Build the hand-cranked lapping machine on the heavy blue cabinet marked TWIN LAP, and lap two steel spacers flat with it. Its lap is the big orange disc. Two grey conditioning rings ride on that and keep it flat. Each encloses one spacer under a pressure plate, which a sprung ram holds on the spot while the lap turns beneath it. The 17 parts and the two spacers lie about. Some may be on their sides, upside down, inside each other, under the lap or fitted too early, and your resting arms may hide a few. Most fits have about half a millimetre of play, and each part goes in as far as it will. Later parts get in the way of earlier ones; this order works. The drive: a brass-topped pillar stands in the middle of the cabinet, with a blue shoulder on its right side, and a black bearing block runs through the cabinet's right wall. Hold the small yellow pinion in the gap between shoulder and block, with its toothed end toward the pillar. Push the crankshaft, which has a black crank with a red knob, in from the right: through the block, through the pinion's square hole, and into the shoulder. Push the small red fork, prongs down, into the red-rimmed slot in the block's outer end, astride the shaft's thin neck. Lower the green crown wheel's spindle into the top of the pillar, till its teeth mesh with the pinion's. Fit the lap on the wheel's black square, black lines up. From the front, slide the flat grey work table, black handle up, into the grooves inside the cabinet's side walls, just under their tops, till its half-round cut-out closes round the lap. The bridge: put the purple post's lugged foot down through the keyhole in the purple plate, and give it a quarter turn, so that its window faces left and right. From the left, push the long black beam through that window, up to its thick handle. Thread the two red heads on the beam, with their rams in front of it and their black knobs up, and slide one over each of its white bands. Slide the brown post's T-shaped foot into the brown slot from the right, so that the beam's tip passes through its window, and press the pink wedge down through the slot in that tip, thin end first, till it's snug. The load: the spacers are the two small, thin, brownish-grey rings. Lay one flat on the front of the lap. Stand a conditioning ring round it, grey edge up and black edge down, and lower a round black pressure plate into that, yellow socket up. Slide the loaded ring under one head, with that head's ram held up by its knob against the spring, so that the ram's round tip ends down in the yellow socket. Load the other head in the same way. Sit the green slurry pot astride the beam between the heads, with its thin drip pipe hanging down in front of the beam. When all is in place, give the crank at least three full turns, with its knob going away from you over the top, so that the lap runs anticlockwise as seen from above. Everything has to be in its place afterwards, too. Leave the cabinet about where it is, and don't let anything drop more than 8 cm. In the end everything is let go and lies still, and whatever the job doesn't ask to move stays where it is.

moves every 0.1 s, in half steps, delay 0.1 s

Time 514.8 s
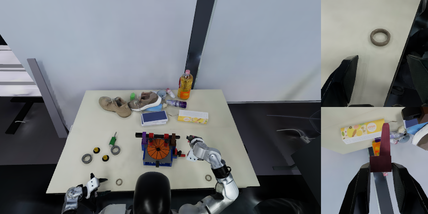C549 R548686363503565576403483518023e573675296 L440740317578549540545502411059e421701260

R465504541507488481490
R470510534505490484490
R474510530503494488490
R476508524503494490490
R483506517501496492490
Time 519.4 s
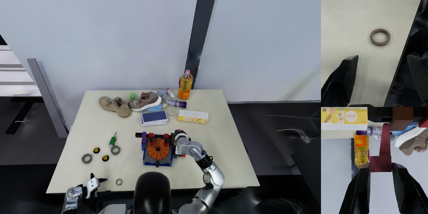C549 R533691375502557582400499504023e564678308 L440740317578549540545502411059e421701260

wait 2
R500500498
hold
R498500496
R498504496
R500508496
R504512498
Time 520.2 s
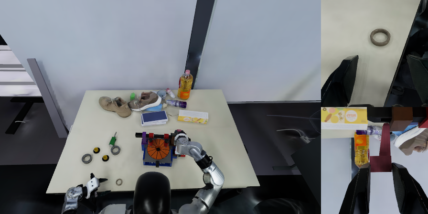C549 R533691375503557582400499504023e564678308 L440740317578549540545502411059e421701260

R504514500
R504514504
R500516504
R498518502
R498514502
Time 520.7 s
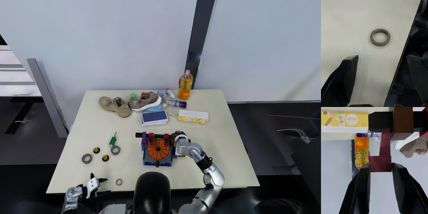C549 R534695375503557582400499504023e564680307 L440740317578549540545502411059e421701260

R498512500
R500514498
R500510498
R500508498
R502506500
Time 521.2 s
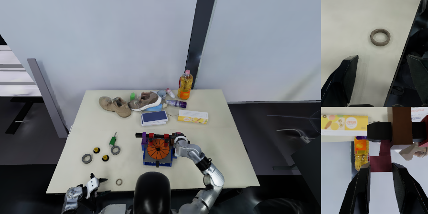C549 R533697375502558582400499504023e565682307 L440740317578549540545502411059e421701260

R502504500
hold
hold
hold
R502502500502502500514
R502502500502502500510
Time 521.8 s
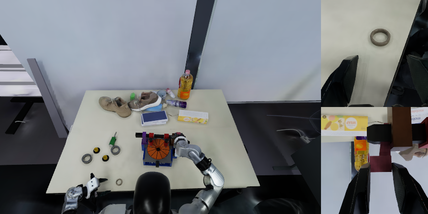C549 R533698375502557582400499504023e565682307 L440740317578549540545502411059e421701260

R502500500500502500508
hold
hold
hold
hold
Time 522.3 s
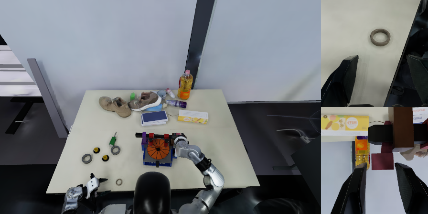C549 R533698375503557582400499504032e565682307 L440740317578549540545502411059e421701260

hold
R498496500
R498492500
R498484500
R498480500
R498480500498500500500
R498486500
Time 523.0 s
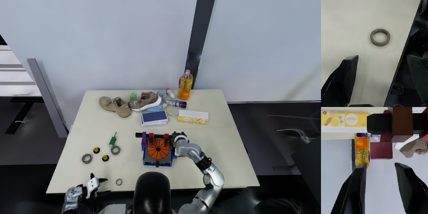C549 R533695375503556582400499504032e564680307 L440740317578549540545502411059e421701260

R498496498496500500467
R498500498498500502467
R498502498498500502482
R500502500
hold
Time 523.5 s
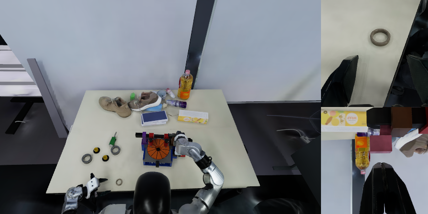C549 R533693375503557582400499505000e564679308 L440740317578549540545502411059e421701260

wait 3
R500504500
R500508500
R500514500
R500518500
R500520500
R500518502
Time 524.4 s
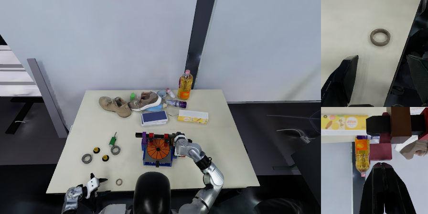C549 R533695375503559581400498505000e564680308 L440740317578549540545502411059e421701260

R500514502
R500516500
R500518500
R500516500
R500514500
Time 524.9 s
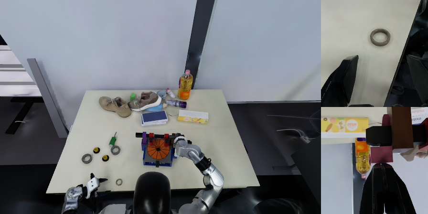C549 R533699375503558581400498505000e565682307 L440740317578549540545502411059e421701260

R500512500
R500512498
R500510498
R498510498
R498510498
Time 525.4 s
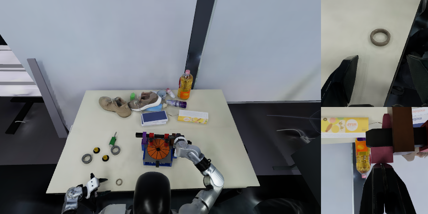C549 R533699375503557582400497506000e565683307 L440740317578549540545502411059e421701260

R498510498
R498510498
R498510498
R498510498
R498508498
R498508498
R498508498
R500508498
R498508498
R500502498 L506502504
R502496498 L511506507500500498500
